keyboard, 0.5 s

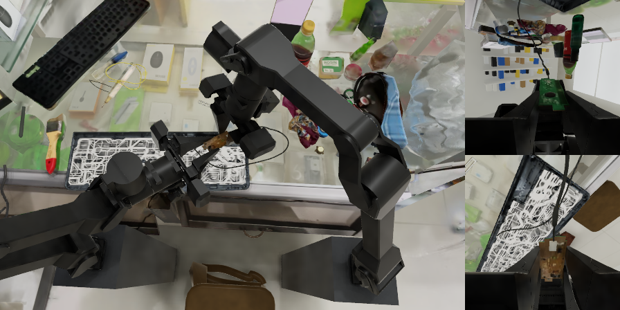R -11 637 272, -29 93 -22, 54 -3 -84, 24. L -41 637 247, 82 16 55, -56 3 83, 23. Camera 785, 1 94 34, 100 -1 0

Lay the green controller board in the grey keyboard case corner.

R> x8 L> d1 r1 s1 z15
